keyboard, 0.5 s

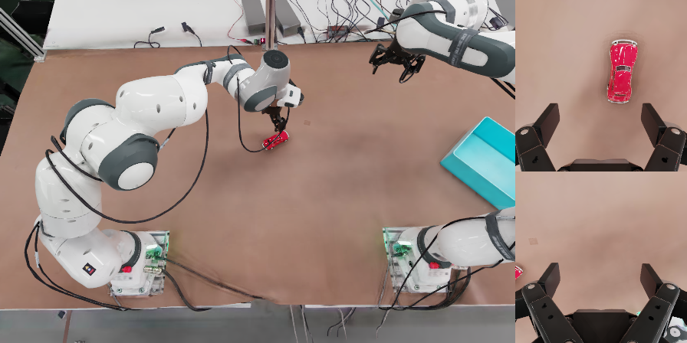R 417 721 598, 4 100 -4, 95 -5 -32, 87. L 27 902 537, -2 100 4, 55 4 -84, 87. Camera 1030, -2 94 34, 100 3 0

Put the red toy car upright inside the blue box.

R> a64 f31 s13 i1 e7 L> a56 r42 w9
